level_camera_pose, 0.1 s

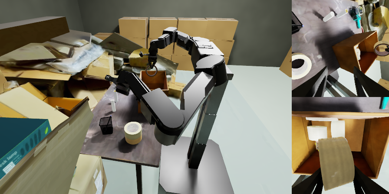R 47 465 1120, -7 100 -6, 2 6 100, 48. L -114 435 722, -8 71 70, 34 -64 69, 46. Camera 793, 0 56 83, 100 0 0
R512616530493600494502506600048 L471609430492571570534436569046

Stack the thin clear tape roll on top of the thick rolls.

R507613525490599491501510600004 L471604432490566575534432565046
